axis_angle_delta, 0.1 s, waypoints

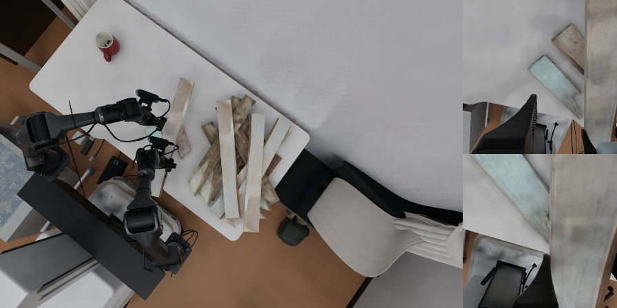R 243 -52 143, -3 -1 -100, 35 -94 0, 65. L 356 65 236, 5 -1 -100, 27 -96 3, 95. Camera 356 -325 1443, 7 5 -100, 59 -81 0

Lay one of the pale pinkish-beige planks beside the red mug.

right position: -1.0 3.7 0.6; rotation: 0.00 -0.25 -0.97 2.5; gripper: 2.4
left position: 0.6 -3.3 -6.5; rotation: -0.04 0.71 0.70 1.6; gripper: 9.4
